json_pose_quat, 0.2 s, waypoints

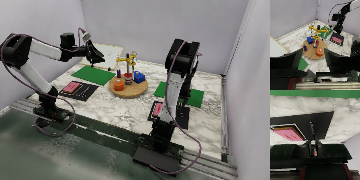R 253 -340 45, -19 -1 -98, -3 -100 1, 17. L 331 157 224, 58 -81 -7, -80 -59 9, 87. Camera -473 -370 673, 75 29 -59, 37 -93 0
{"right": {"position": [0.253, -0.340, 0.045], "rotation": [0.005, 0.995, -0.013, -0.097], "gripper": 0.017}, "left": {"position": [0.331, 0.157, 0.224], "rotation": [0.339, 0.666, -0.303, 0.592], "gripper": 0.087}}

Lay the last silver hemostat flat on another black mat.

{"right": {"position": [0.240, -0.351, 0.042], "rotation": [0.009, 0.997, 0.026, -0.071], "gripper": 0.000}, "left": {"rotation": [0.340, 0.665, -0.303, 0.592]}}
